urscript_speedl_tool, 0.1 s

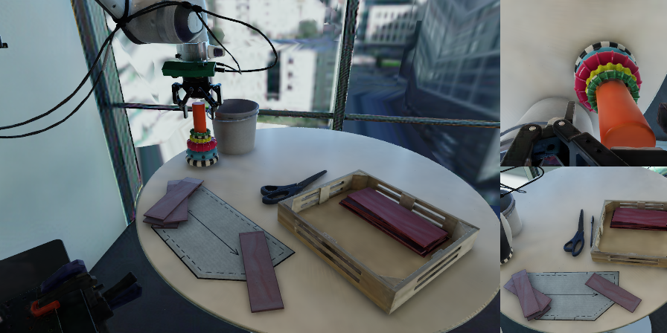R -155 313 894, 0 100 0, -99 0 11, 79. Camera 463, 0 47 88, 100 1 0

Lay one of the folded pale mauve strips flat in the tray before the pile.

speedl(in_tool([0.006, 0.002, -0.134, 0.00, 0.00, 0.00]), a=5)
rq_move(25)
